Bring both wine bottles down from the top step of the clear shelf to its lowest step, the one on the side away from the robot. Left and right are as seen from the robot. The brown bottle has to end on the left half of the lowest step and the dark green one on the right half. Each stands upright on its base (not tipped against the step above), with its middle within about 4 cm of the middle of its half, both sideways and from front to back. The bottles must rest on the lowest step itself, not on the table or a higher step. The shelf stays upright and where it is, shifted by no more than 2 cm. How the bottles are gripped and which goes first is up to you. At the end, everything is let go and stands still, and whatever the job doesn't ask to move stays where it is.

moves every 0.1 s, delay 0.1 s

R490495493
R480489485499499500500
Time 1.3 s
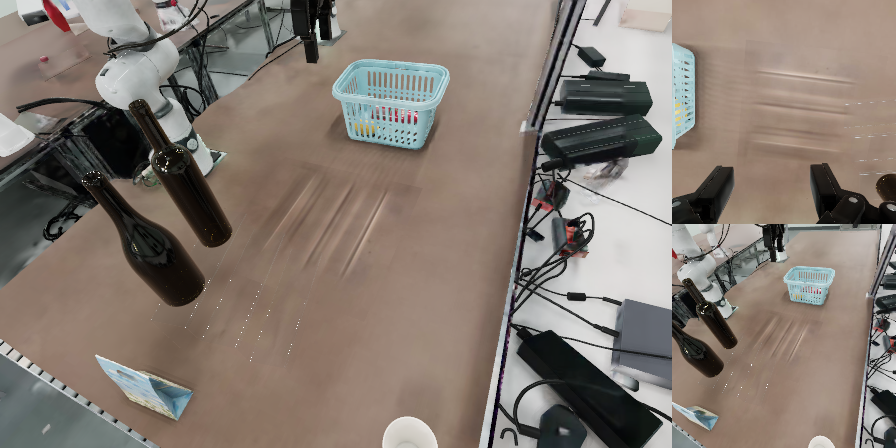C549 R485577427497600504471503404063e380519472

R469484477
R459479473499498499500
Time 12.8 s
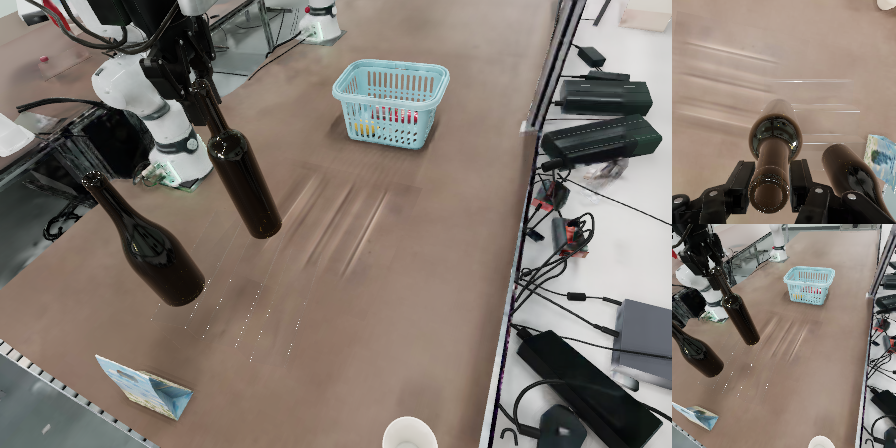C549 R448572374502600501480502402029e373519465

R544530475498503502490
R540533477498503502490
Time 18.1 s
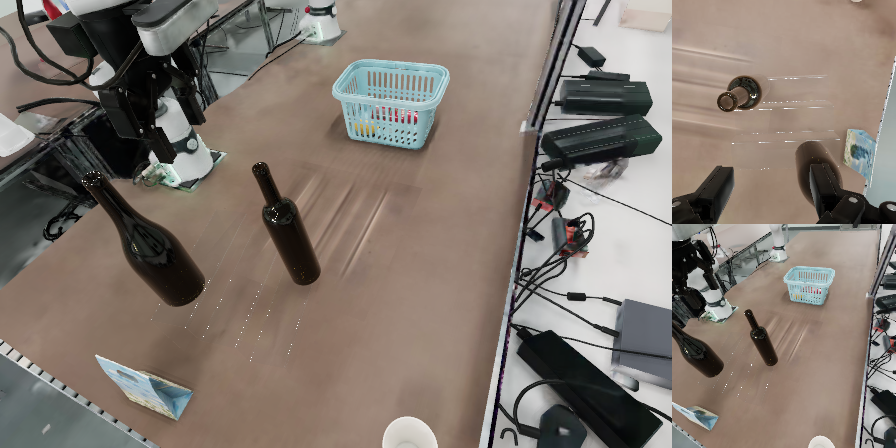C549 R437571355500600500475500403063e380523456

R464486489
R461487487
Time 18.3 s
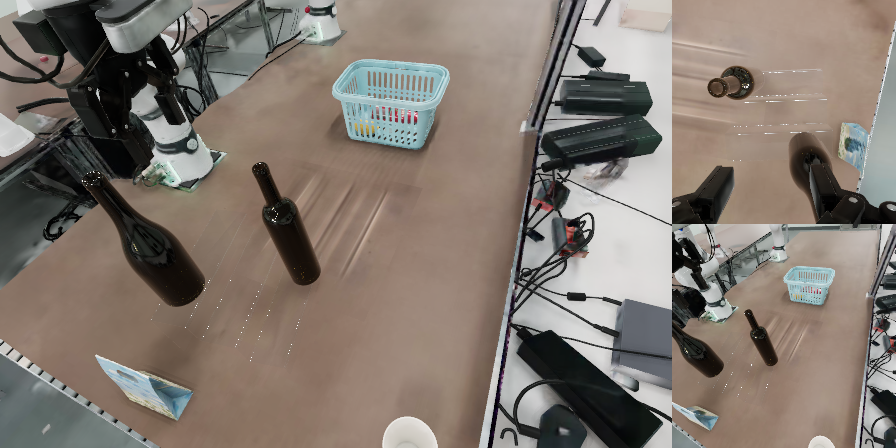C549 R433569353500600500476500403063e379523456

R456487485
R460488487
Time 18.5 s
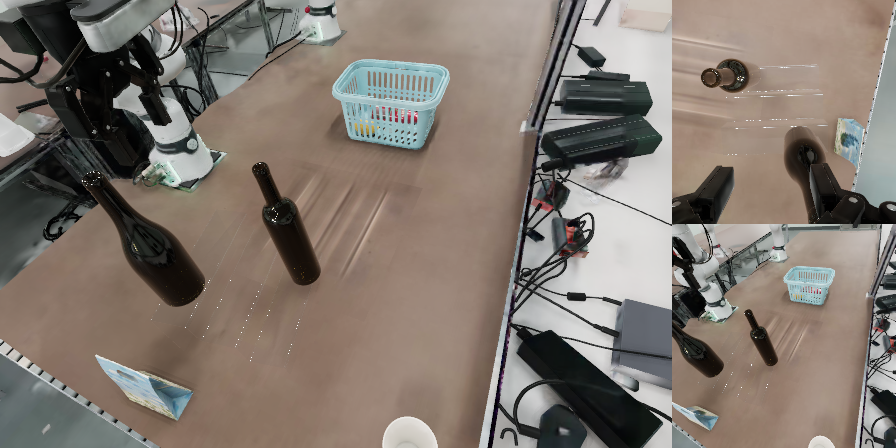C549 R427568351500600500476500403063e379523455

R464491488
R470494491
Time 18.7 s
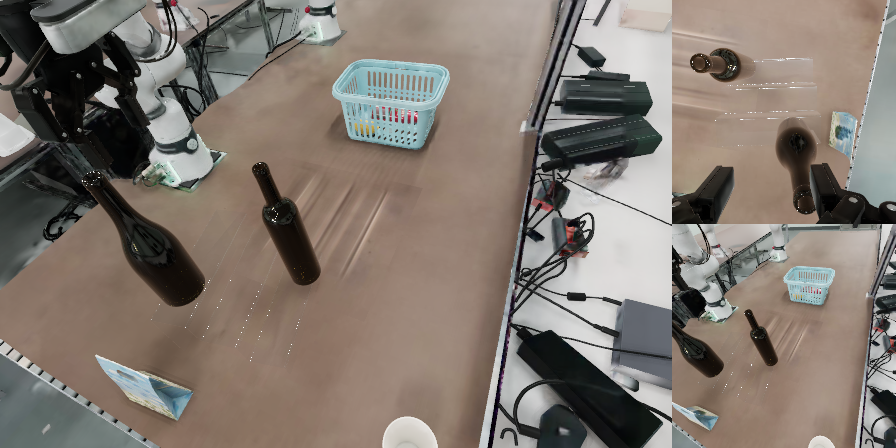C549 R422567349500600500476500403063e378523455

R474496492
R477496493
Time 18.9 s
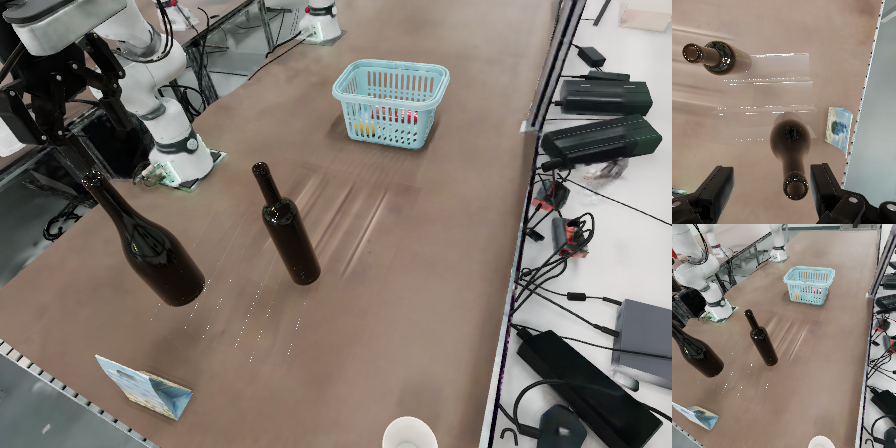C549 R418566347499600500476500403063e377523454

R479496494
R482496495
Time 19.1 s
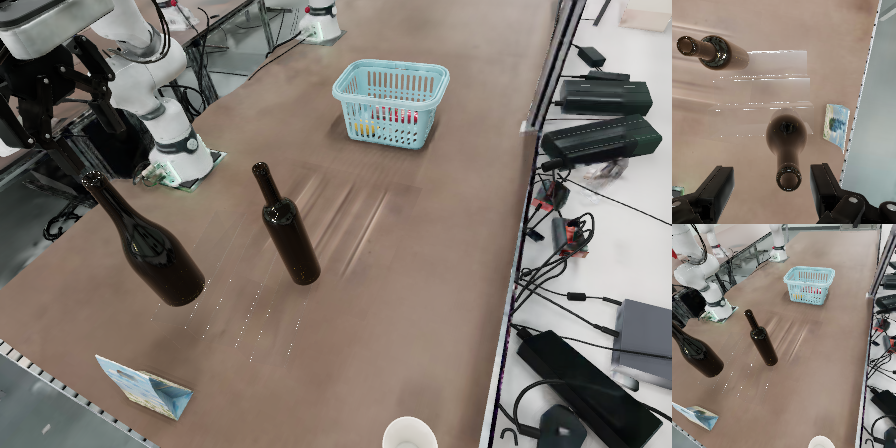C549 R415566346499600500476500403063e377523454

R484497496
R486497496
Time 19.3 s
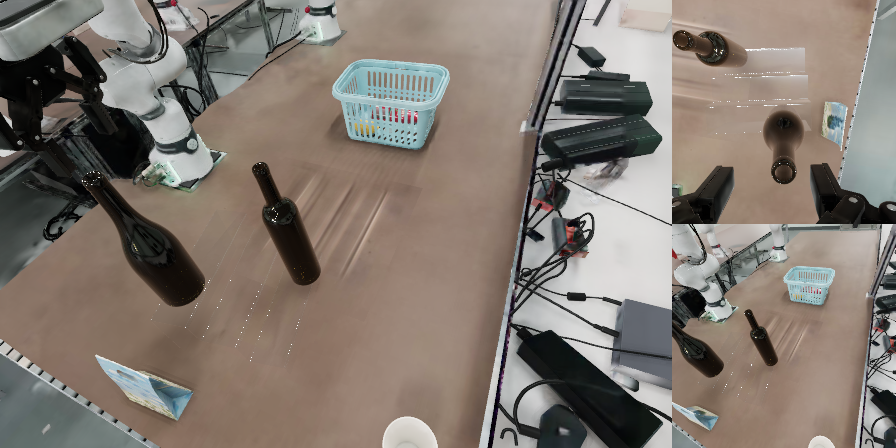C549 R414566346499600500476500403063e376523454

R486498496
R486498496
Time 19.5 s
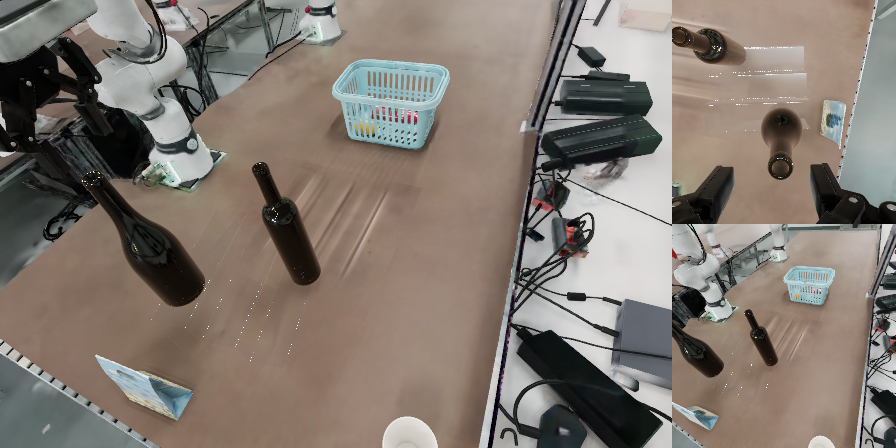C549 R412566345499600500476500403063e376523454

R488498496
R491498497
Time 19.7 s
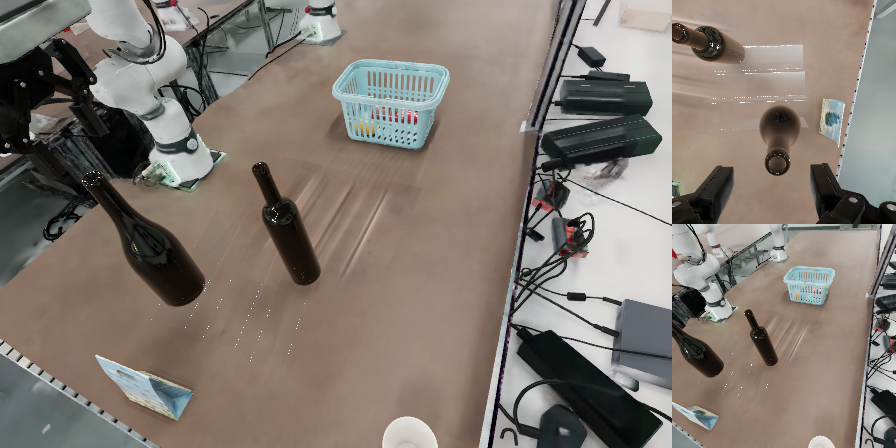C549 R411566345499600500476500403063e376523454

R494498498
R495498499
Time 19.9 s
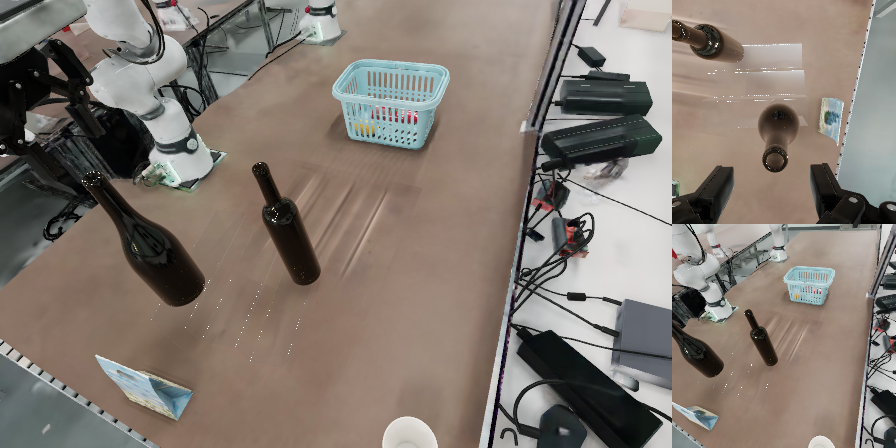C549 R410566344499600500476500403063e376523454

R496498499
R496498499
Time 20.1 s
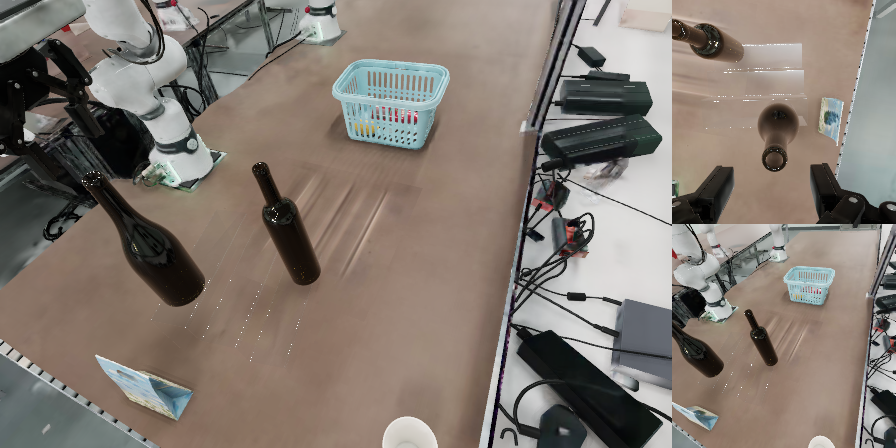C549 R410566344499600500477500403063e376523454

R498499500
hold
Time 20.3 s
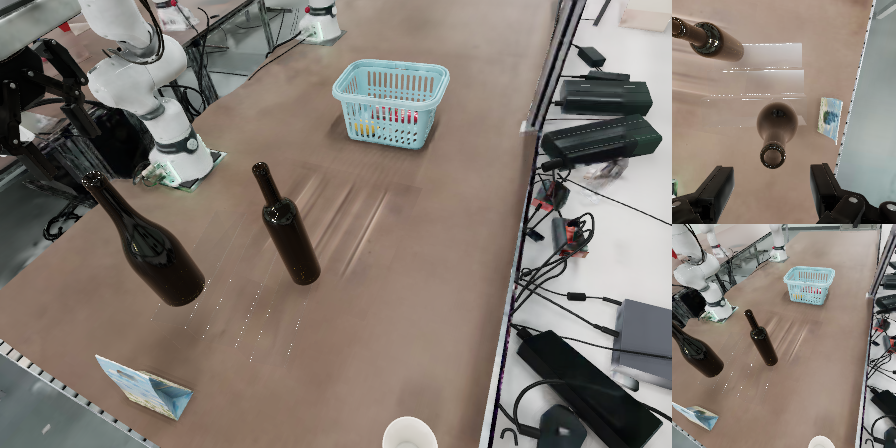C549 R409565344500600500477500403063e375523454

hold
hold
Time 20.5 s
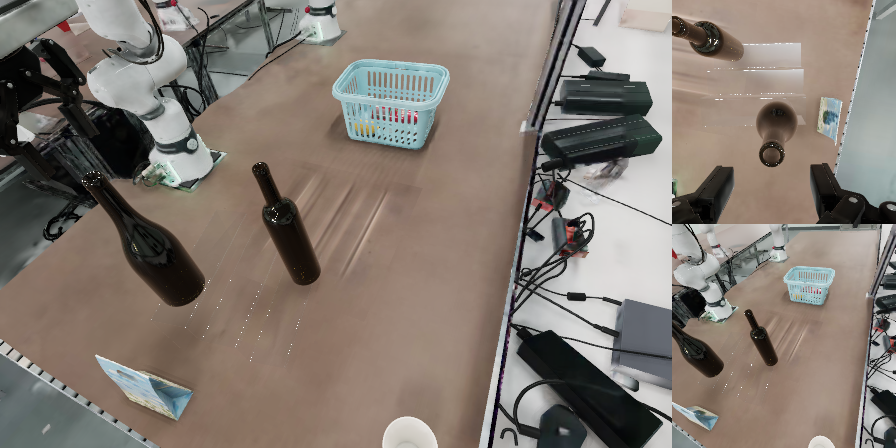C549 R409565344500600500477500403063e375523454

hold
hold
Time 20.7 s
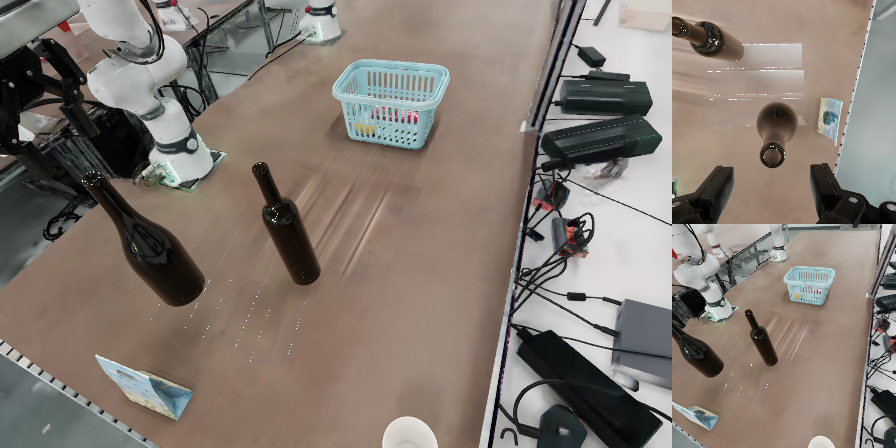C549 R409565344500600500478499403063e375523454

hold
hold
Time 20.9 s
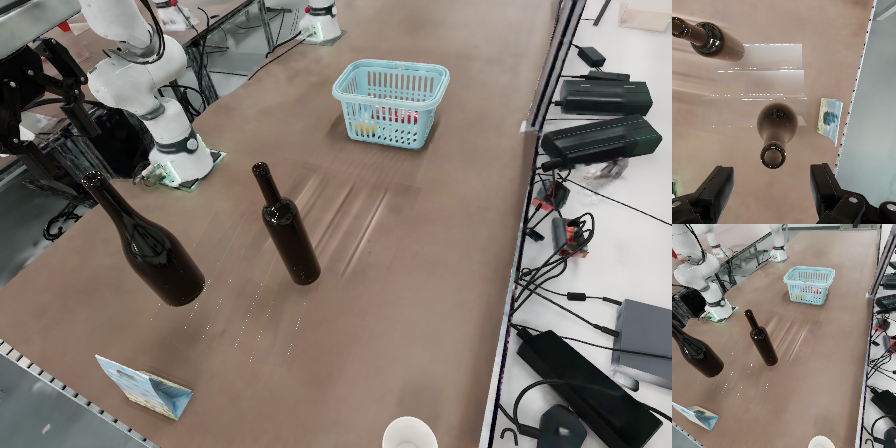C549 R409565344499600500478500403063e375523454

R498515501
R498530503
R498532503
R498540503
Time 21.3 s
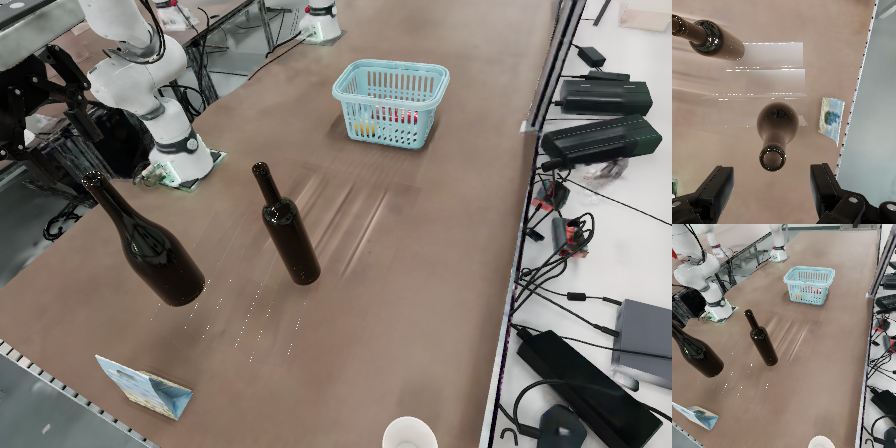C549 R409570344499600501478501403063e376523454

R497540505
R496532506
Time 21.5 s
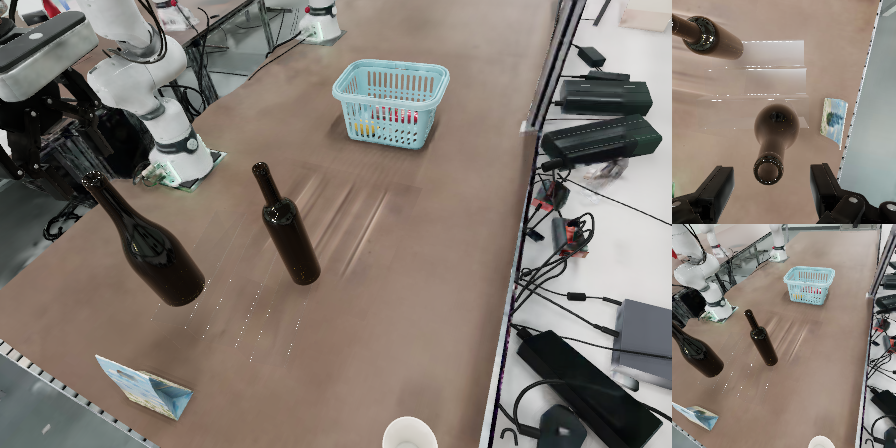C549 R410576343499600501478501403063e375522454

R496528508
R496523508
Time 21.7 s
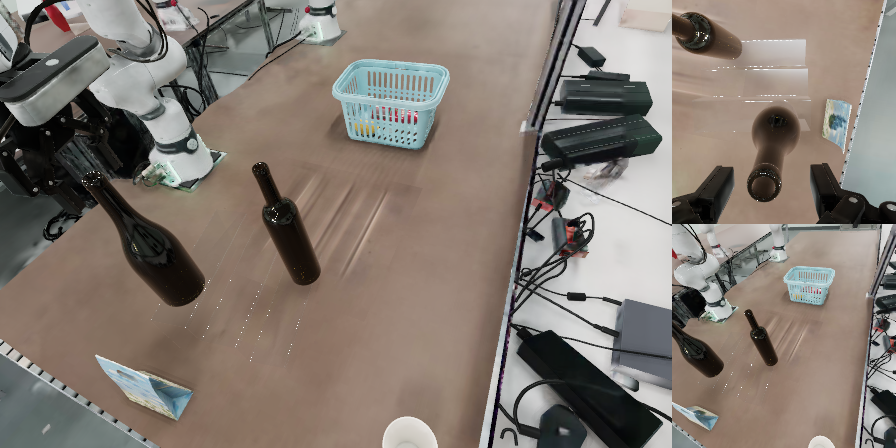C549 R410581343500600502478502403063e375522455

R496516507
R496509506
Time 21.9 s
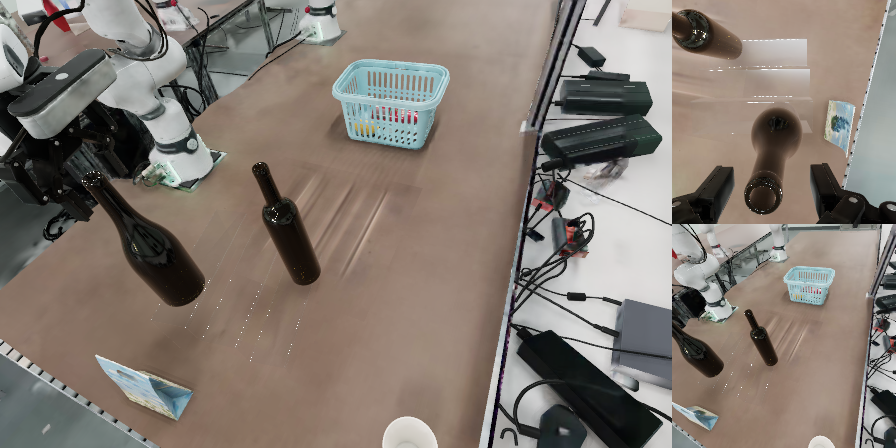C549 R410584343501600502478502403063e374522455

R495504505
R495500505497500501500
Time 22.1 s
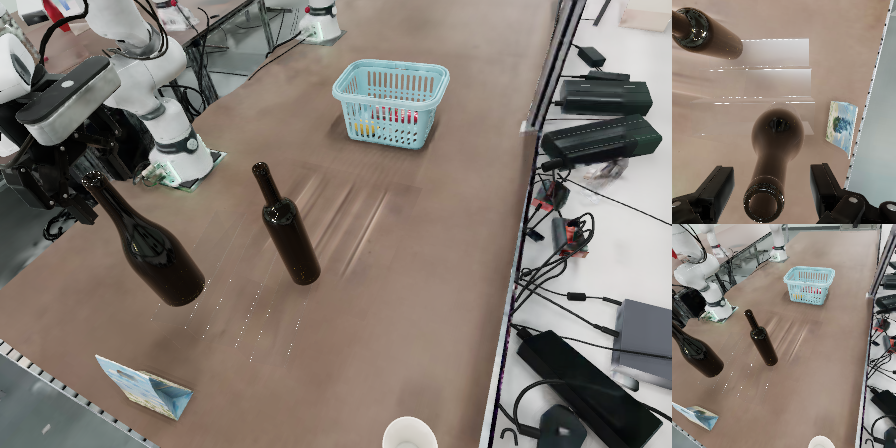C549 R410585344501600503478503402063e374522456

R495499504497500501500
R495500504497500501460
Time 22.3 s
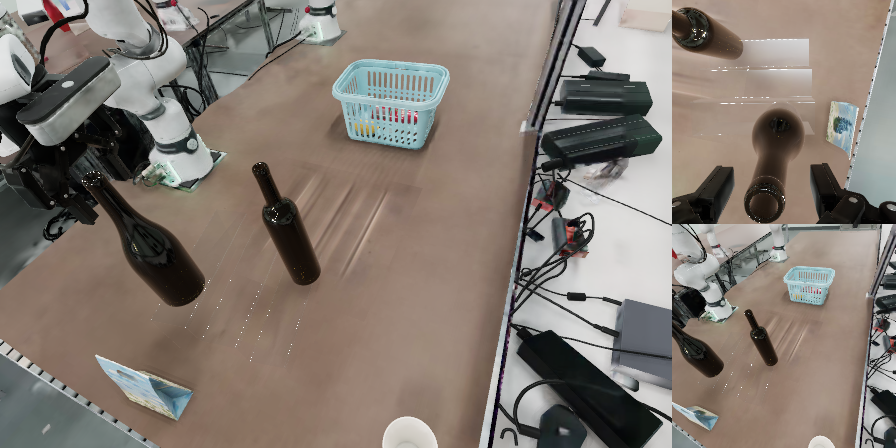C549 R410585344501600503478503402063e374521456

R496500504497500501460
R496501504498501501460
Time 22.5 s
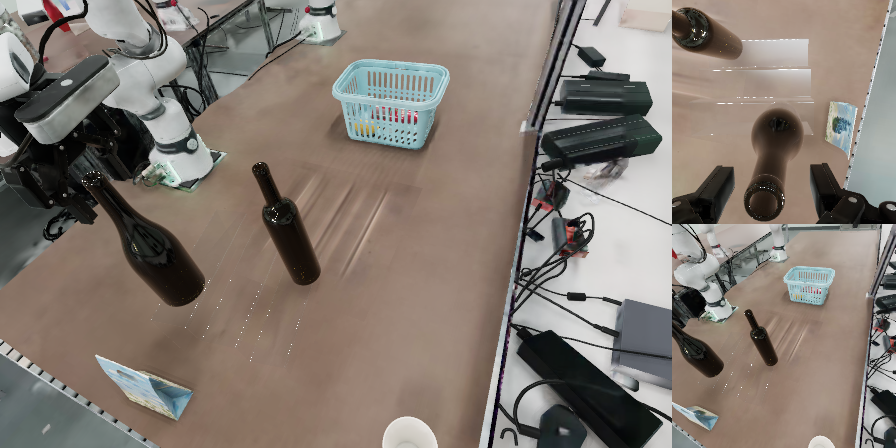C549 R409585344501600501478501402051e373521457

R498501505498501501460
R499501503499501501460
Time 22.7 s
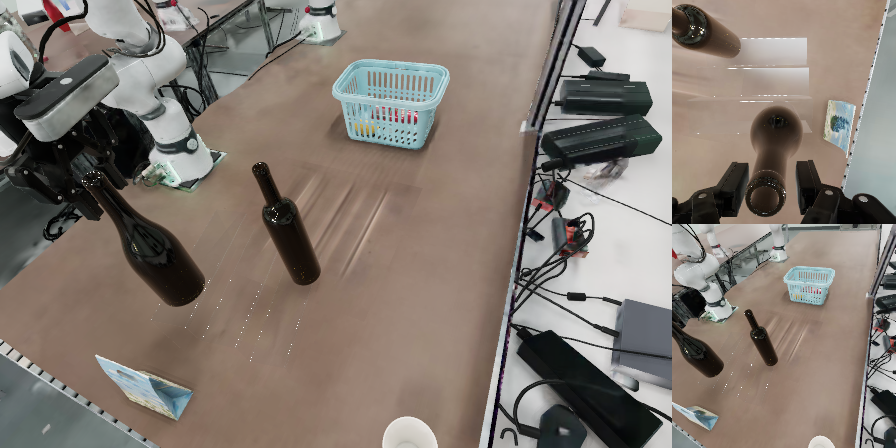C549 R409585344500600500478500402030e372521458

R500501501499500501471
R500501500500500500471
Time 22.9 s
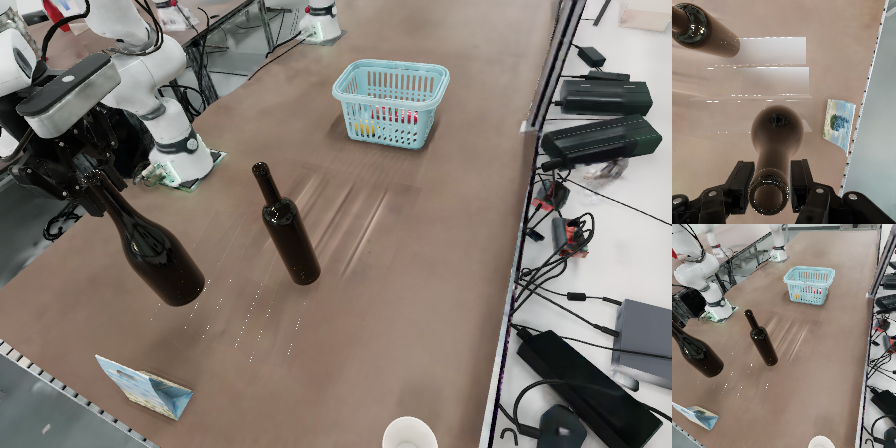C549 R409585345500600499478499402030e371520459

R500501499501500500471
hold
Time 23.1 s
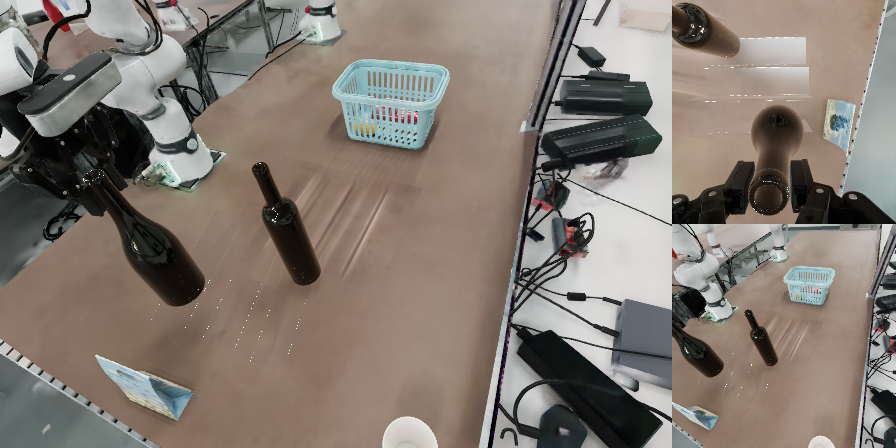C549 R409585345500600499478499402030e371520459

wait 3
R500487499
R500473499
R500473499
R501473495
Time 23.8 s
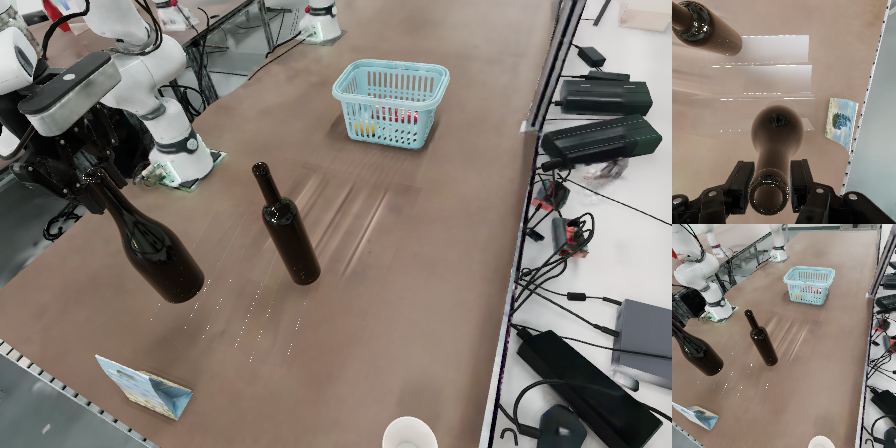C549 R408583347499600501478501403030e371520459

R503478492
R504483492
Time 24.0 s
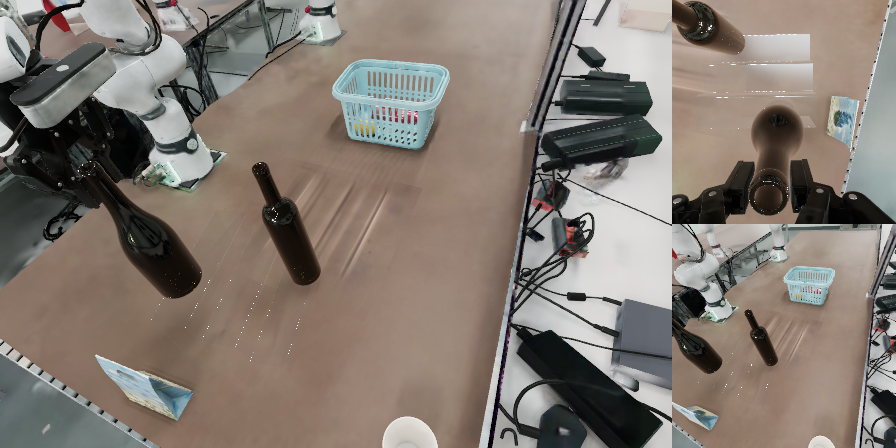C549 R408582347500600501478501403030e370520459

R504485492
R504486492
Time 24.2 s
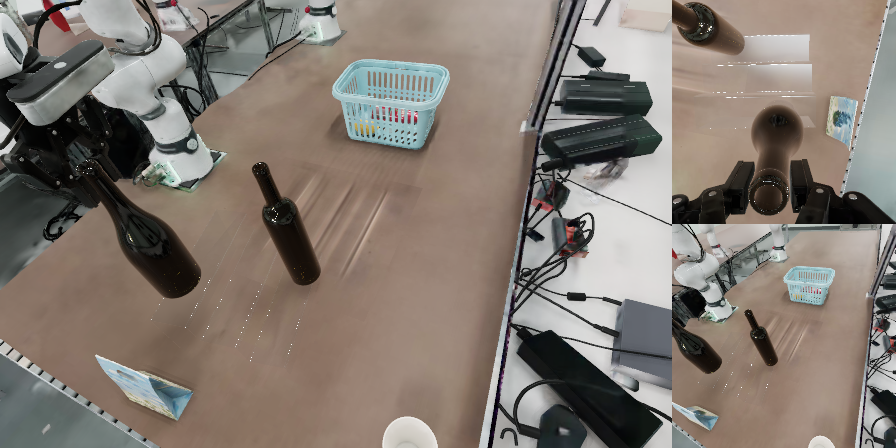C549 R408581347499600501478501403030e371520459

R504486492
R504488492
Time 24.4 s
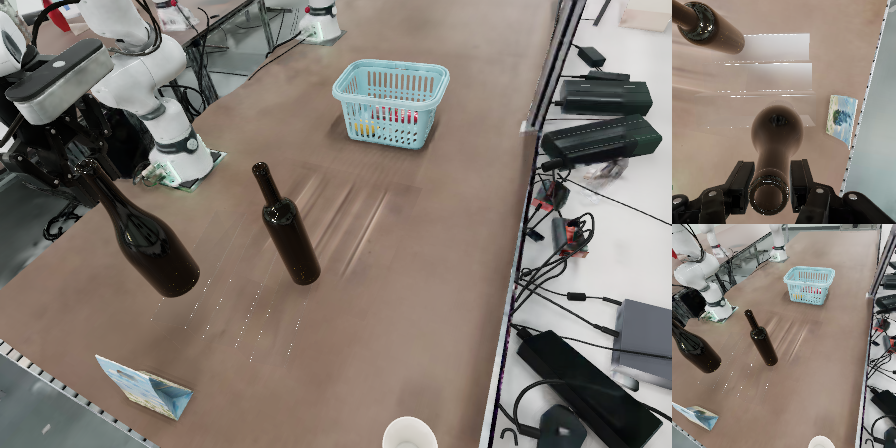C549 R408580346499600501477501403030e371520458

R505491494
R503494497
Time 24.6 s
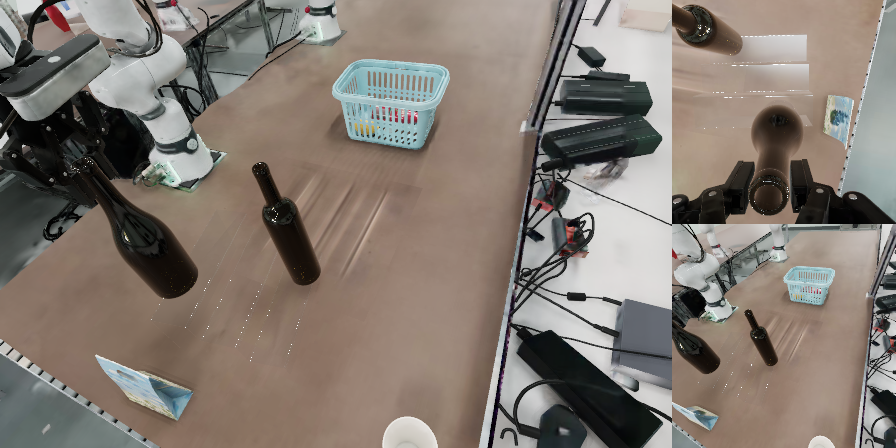C549 R408579345499600500477500403030e372521457

R501498499
hold
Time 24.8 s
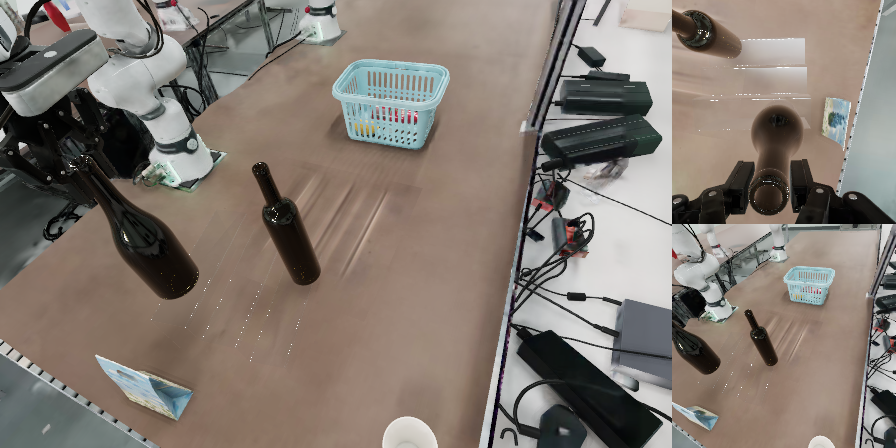C549 R409578344500600500477500403030e373521457

hold
hold
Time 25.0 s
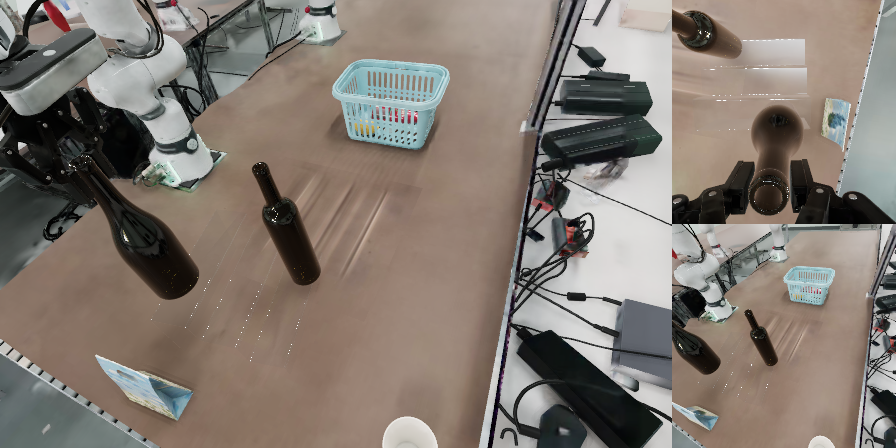C549 R409578344500600500478500403030e373521457

R514500497
R529498493
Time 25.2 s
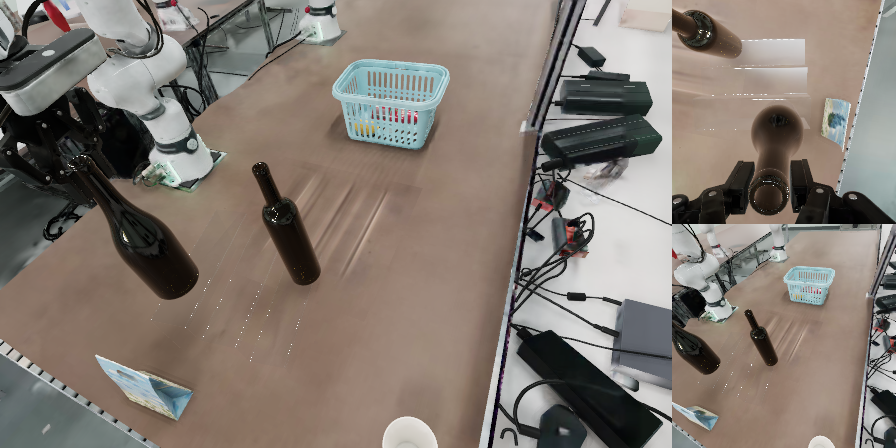C549 R409578344500600500478500402030e373521457

R527498493
R535498489
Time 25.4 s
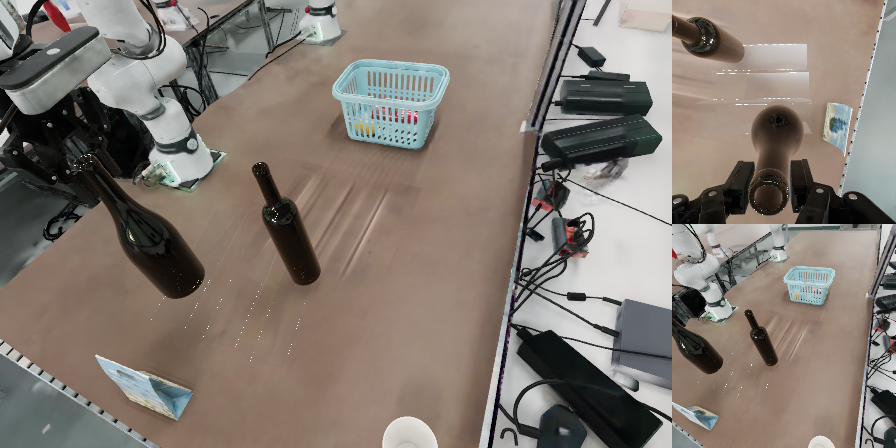C549 R413577344502600501479501402030e375522455

R538499486
R542499485
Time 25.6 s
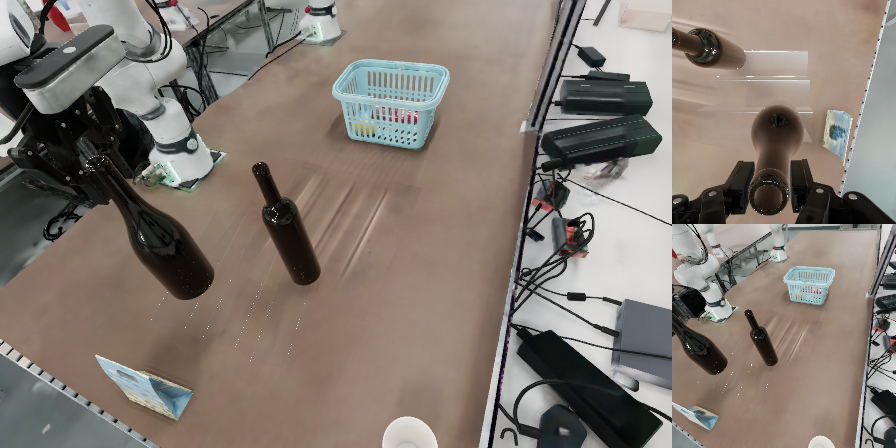C549 R418578343502600501480501402030e378523453

R545499484499503502490
R547500483499504502490
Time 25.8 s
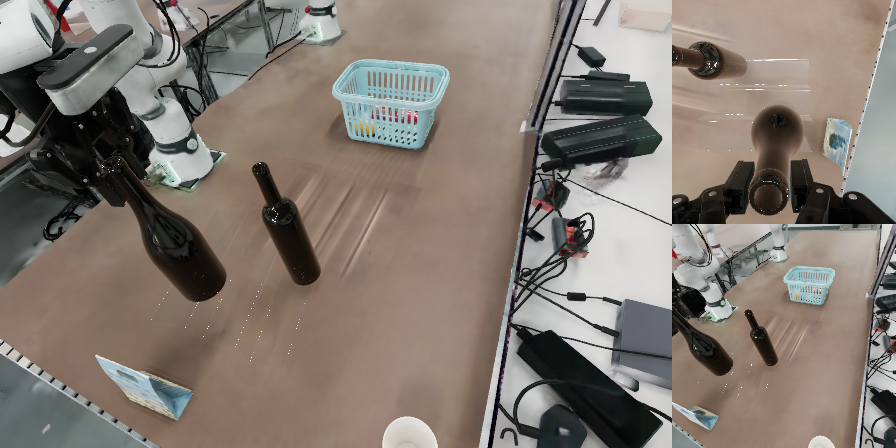C549 R425578341502600501481501402030e382526450

R545499483499504502490
R544503482499504502490
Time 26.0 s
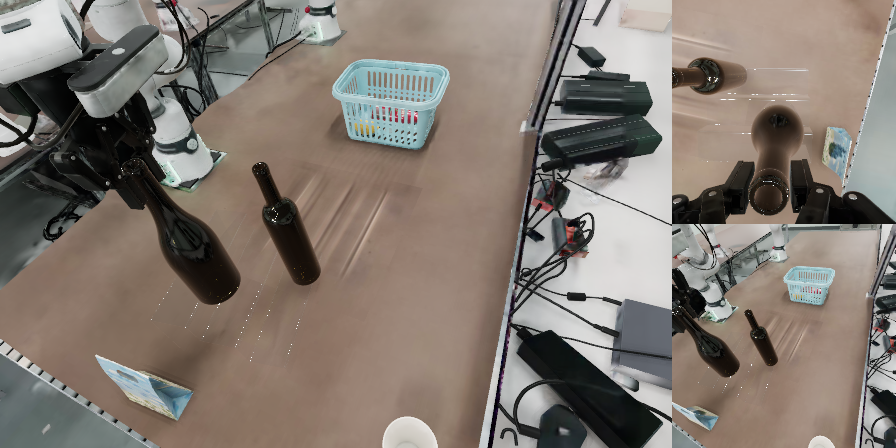C549 R433578340501600501481501402030e387529446

R543507481499504502490
R540510480498504501490
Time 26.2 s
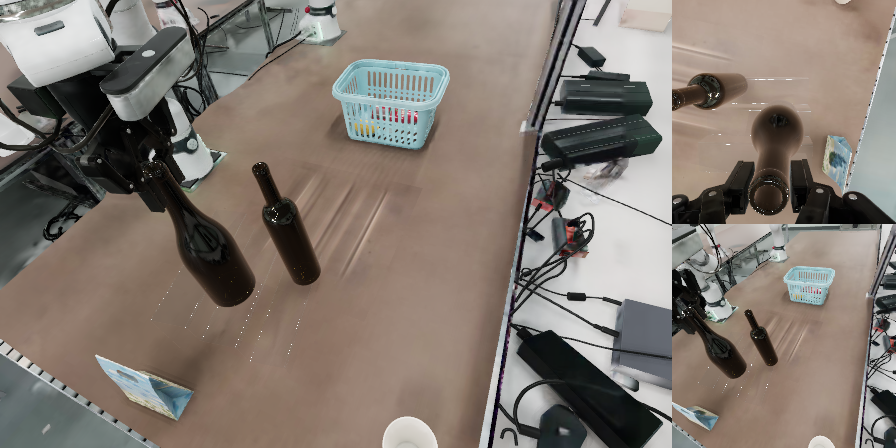C549 R440579338501600501481502402030e391533442

R537517481498504501490
R534523482498504501490
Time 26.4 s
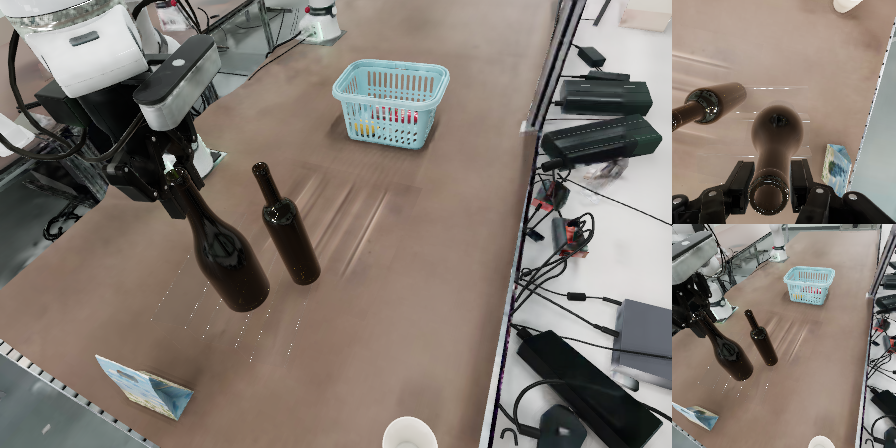C549 R446582336501600501481501402030e395537439

R531525485499504501490
R523531488499504501490
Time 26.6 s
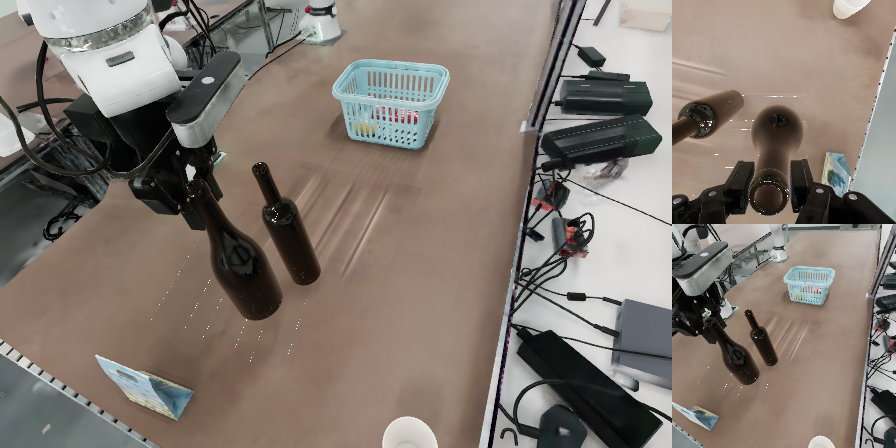C549 R451587334500600501481501402030e398540436

R517536489498504500490
R511537490498505499490
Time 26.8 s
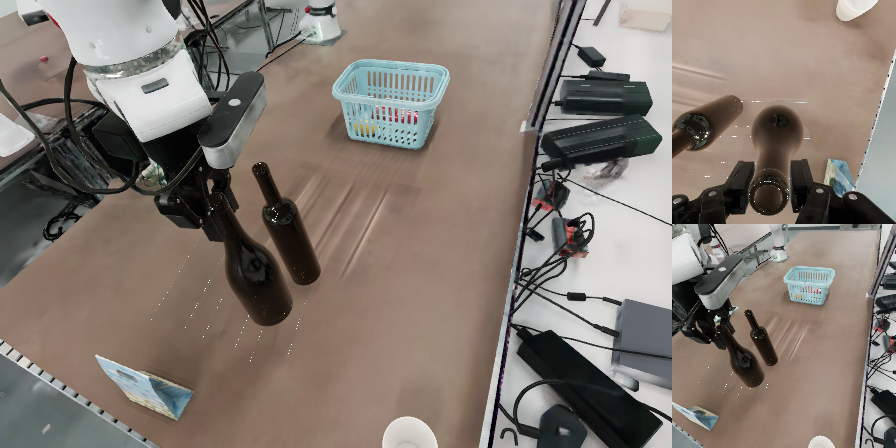C549 R454593333499600502482502402030e400543434

R506538494498505499490
R501537500499505499490
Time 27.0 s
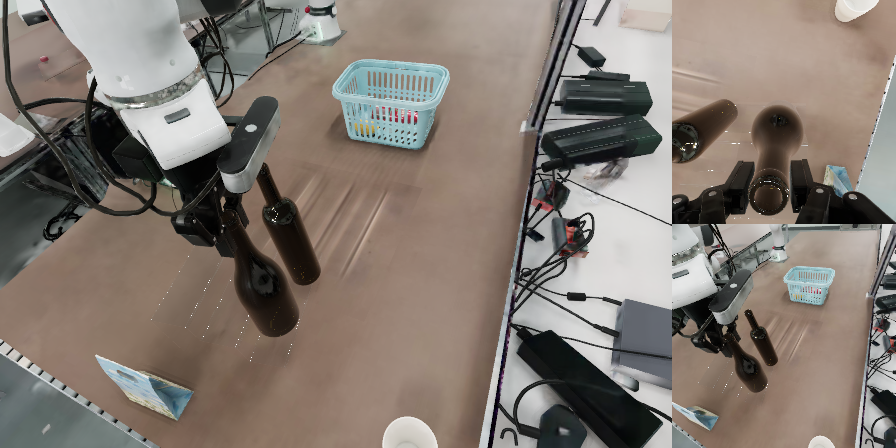C549 R456599331499600501481501402030e401544434

R499533504499504499490
R498527506499504499490
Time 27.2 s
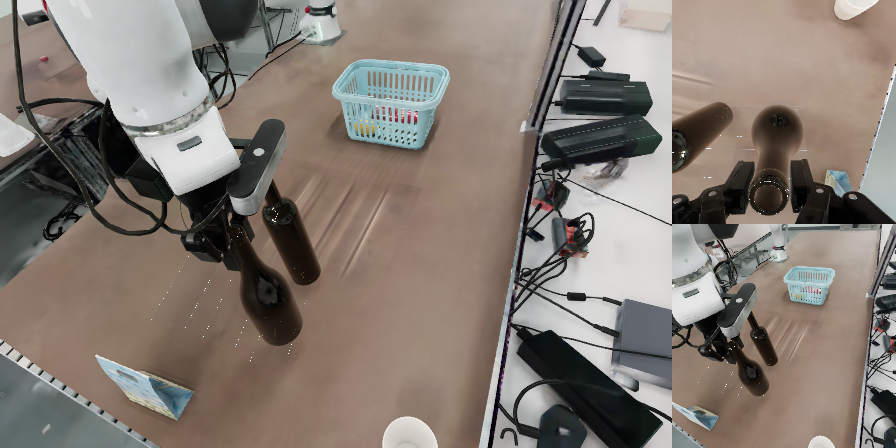C549 R456605330499600501480501402030e401544434

R498519508499503499490
R498513509499503499490
